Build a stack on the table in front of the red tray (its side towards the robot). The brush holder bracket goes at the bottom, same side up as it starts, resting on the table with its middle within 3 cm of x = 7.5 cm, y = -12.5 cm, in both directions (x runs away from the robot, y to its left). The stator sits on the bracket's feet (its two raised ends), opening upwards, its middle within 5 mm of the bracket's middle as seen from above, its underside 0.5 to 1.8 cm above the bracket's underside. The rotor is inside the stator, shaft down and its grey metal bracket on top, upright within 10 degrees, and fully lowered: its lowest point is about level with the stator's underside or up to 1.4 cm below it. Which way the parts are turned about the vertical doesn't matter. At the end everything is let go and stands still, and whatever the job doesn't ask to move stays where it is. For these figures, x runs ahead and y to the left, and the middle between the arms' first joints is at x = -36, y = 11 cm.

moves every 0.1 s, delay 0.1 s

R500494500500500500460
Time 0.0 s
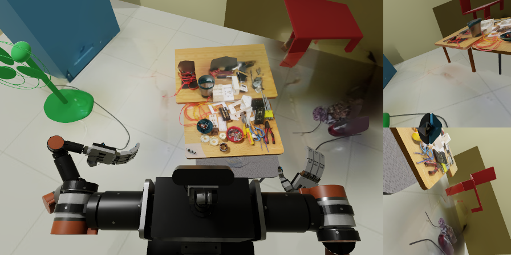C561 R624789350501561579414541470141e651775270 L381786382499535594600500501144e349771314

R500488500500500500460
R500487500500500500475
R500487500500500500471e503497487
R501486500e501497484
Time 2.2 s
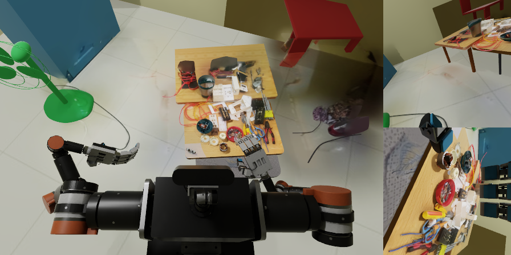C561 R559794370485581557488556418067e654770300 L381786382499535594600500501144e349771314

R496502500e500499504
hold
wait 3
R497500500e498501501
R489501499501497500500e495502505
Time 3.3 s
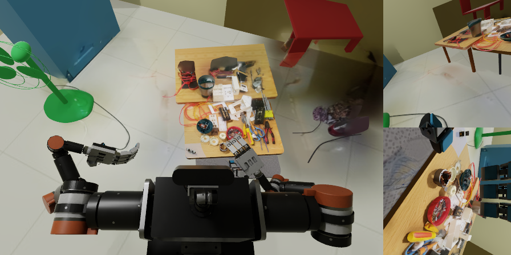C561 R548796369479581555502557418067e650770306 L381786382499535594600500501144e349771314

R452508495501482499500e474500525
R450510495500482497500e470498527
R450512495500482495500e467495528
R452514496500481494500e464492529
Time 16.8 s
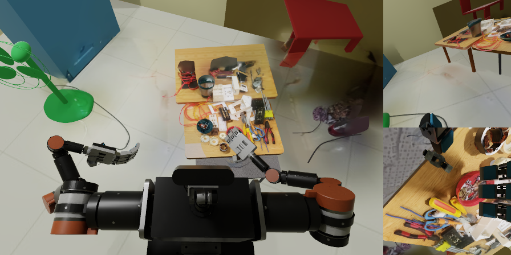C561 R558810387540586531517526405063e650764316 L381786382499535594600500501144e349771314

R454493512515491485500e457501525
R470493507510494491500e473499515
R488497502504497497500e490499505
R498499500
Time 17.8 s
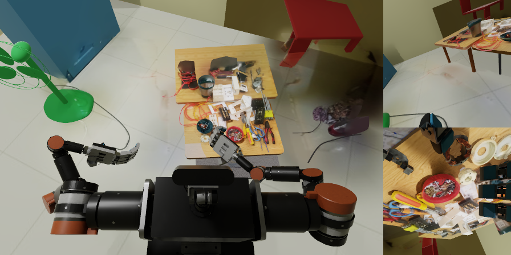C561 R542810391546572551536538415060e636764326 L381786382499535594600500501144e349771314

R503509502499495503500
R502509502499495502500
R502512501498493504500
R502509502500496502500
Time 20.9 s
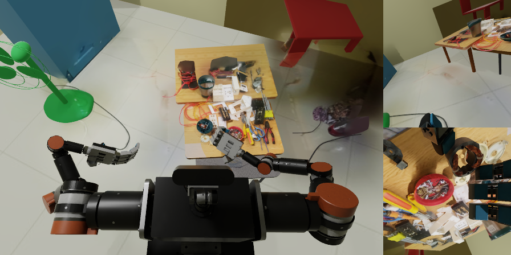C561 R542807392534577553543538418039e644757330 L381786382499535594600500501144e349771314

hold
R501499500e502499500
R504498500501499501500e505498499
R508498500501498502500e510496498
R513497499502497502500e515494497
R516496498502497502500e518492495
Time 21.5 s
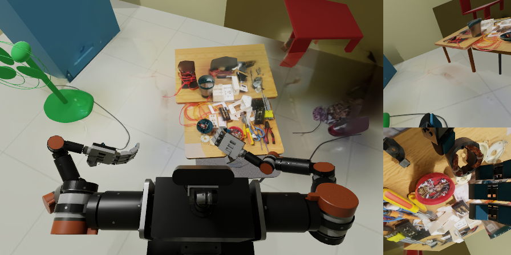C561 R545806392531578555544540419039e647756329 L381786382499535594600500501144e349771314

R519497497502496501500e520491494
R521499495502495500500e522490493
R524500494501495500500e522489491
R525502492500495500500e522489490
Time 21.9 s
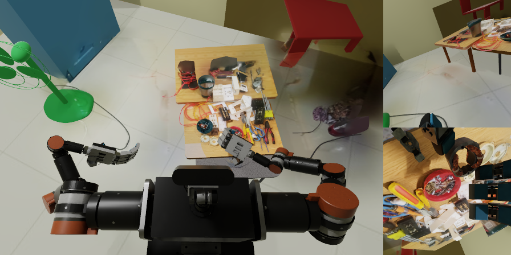C561 R553805389525577558549542423040e655752327 L381786382499535594600500501144e349771314

R525504492500495498500e520489490
R524505492500495497500e518489491
R523505493500496497500e516490491
R521506494499497498500e513492492
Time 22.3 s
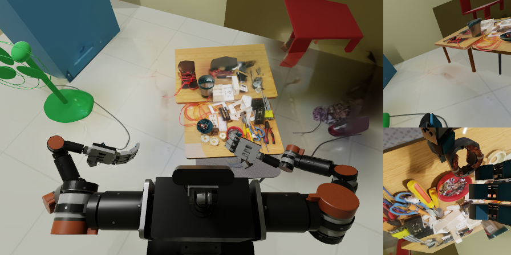C561 R563807385522577559556540427040e663747322 L381786382499535594600500501144e349771314

R516504496499498498500e510494494
R509502498e505497496
R503500499e502499499
hold
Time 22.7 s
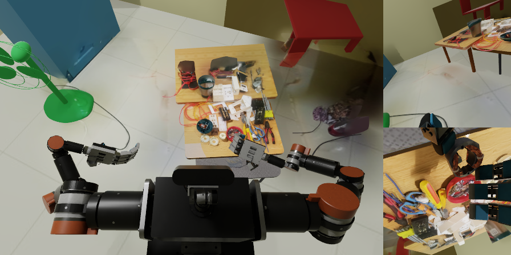C561 R569809383523577559559538428040e667745320 L381786382499535594600500501144e349771314

hold
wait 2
R500505500
R500510500
R499509499
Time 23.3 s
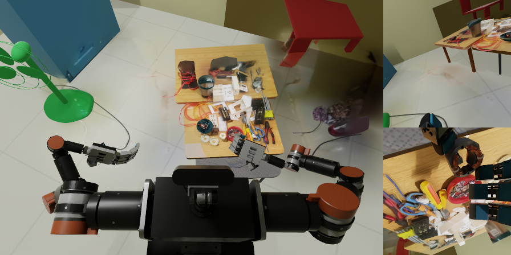C561 R569810383523577559559538428040e666746320 L381786382499535594600500501144e349771314

R499507499
R500507500
R500507500
R500503500
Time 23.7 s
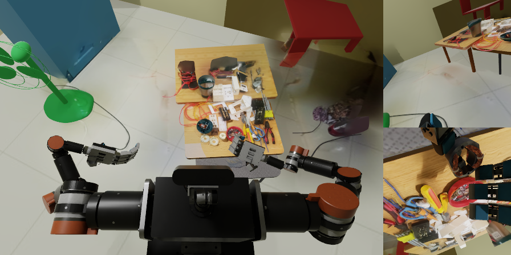C561 R569814383523577559559538428040e665747320 L381786382499535594600500501144e349771314

hold
R500500500500500500523
R500501500500500500523
R500500500500500500508
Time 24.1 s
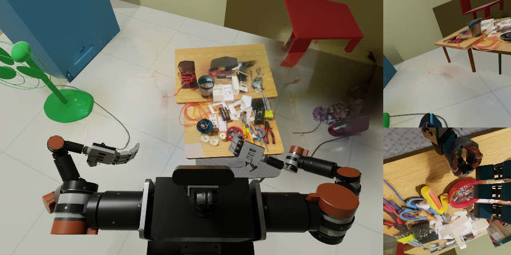C561 R569814383523577559559538428049e665747320 L381786382499535594600500501144e349771314

hold
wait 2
R501495499
R502489498
R501491499
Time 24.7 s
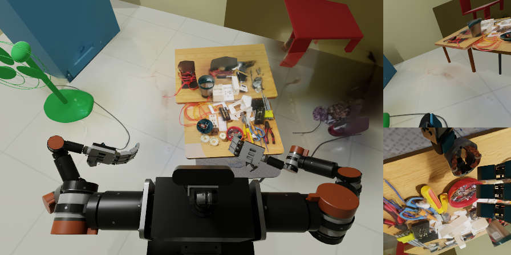C561 R569813383522577559559538428056e665747320 L381786382499535594600500501144e349771314

R500491500
R500488500e505499494
R501486500e506498494
R500486500
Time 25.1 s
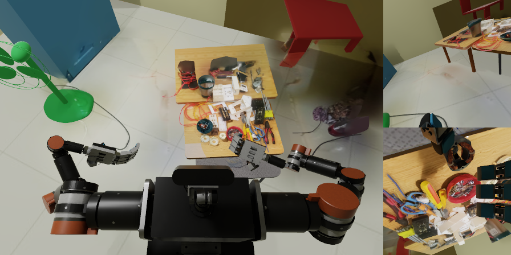C561 R569808382522577559559538428056e668745319 L381786382499535594600500501144e349771314

R500486501
R500486500
R500492500
hold
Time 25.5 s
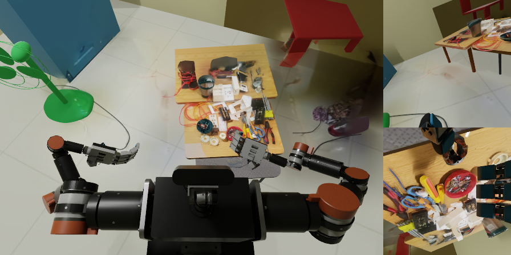C561 R569802382522577559559538428056e669743318 L381786382499535594600500501144e349771314

hold
hold
R499500501e499499502
R496501503499500501500e497501504
R492501506498501503500e494503506
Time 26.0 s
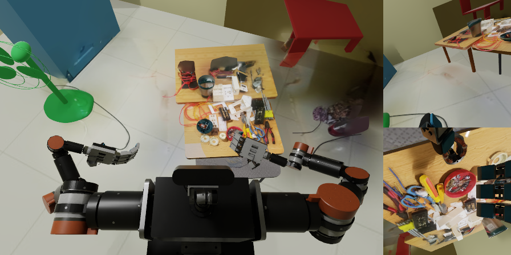C561 R569802383522578559558538428056e669743319 L381786382499535594600500501144e349771314

R488501509497503504500e490505509
R484501511496504504500e487506511
R481501514496504505500e483508513
R478502517496505506500e480509515
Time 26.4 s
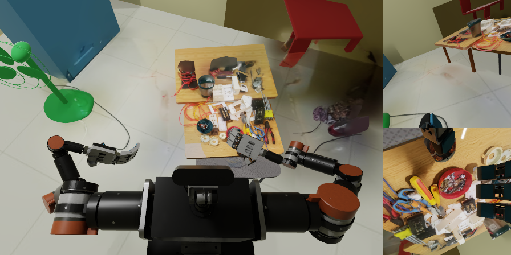C561 R563802387520582554552538424056e664745323 L381786382499535594600500501144e349771314

R476502519495506506500e476509516
R474502521494507507500e474509516
R472501524495509507500e470510516
R472502525494509506500e467509516
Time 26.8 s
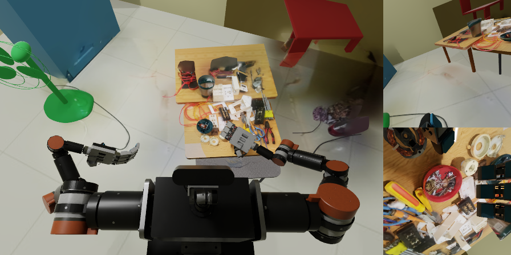C561 R553803397517587545539536416056e654749330 L381786382499535594600500501144e349771314

R471502526494509507500e465508515
R472501527495511507500e463508513
R473502526494512506500e461507511
R473502525494512505500e460506509
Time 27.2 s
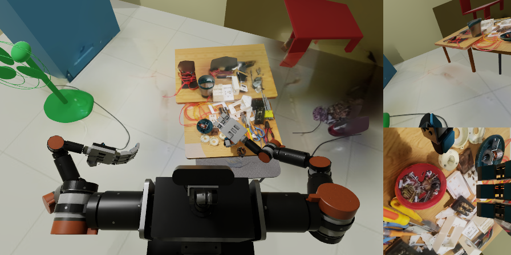C561 R543804408514592536523533408056e641753335 L381786382499535594600500501144e349771314

R474502524494512505500e459505507
R477502522494513505500e459503505
R479501520495513503500e459502503
R480501517495512503500e459501501
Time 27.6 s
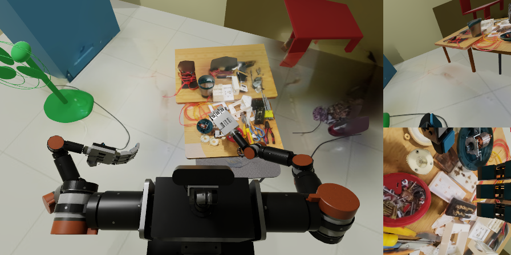C561 R532805421513596523499524403056e621755339 L381786382499535594600500501144e349771314

R482500514495512503500e461499499
R484500510495512503500e462498497
R485500507495512503500e464498496
R488499505495511502500e466497494
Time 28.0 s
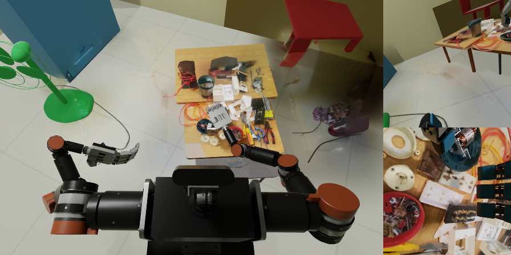C561 R525805427511599513479515403057e604755339 L381786382499535594600500501144e349771314

R489499502495510502500e471497494
R490499500495509502500e473496494
R491498498496507501500e478496494
R493498498497506501500e482497494
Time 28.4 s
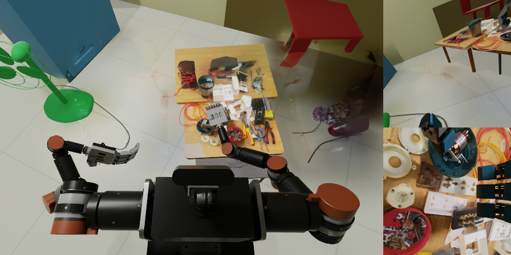C561 R521805427509600503464506407057e592754336 L381786382499535594600500501144e349771314

R495499498497505501500e485497495
R497499498498504501500e490498497
R498499499e495499498
Re498499499
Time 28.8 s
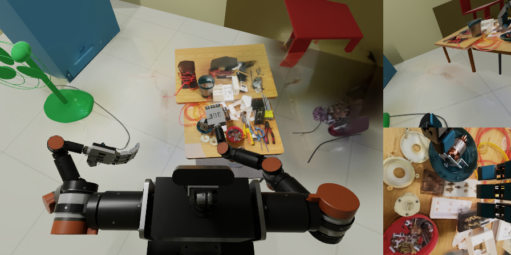C561 R519805427508600499457502410057e586753334 L381786382499535594600500501144e349771314

hold
hold
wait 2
R500506500500499499484
R500512500501499499484
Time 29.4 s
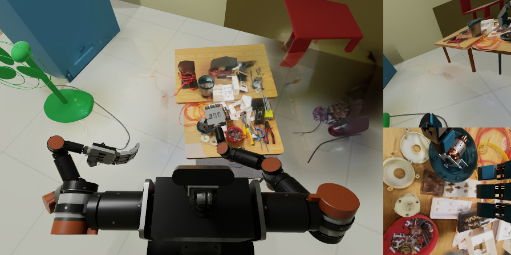C561 R519805427508600499458503409049e585753334 L381786382499535594600500501144e349771314

R500513499
R499511499
R499510500501499500500
R500510500
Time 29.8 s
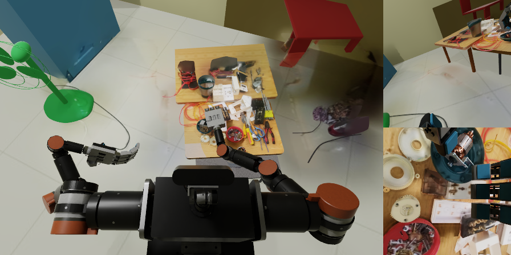C561 R518810427508600500458504409039e582754331 L381786382499535594600500501144e349771314

R501509499
R500506500
R500503501
hold
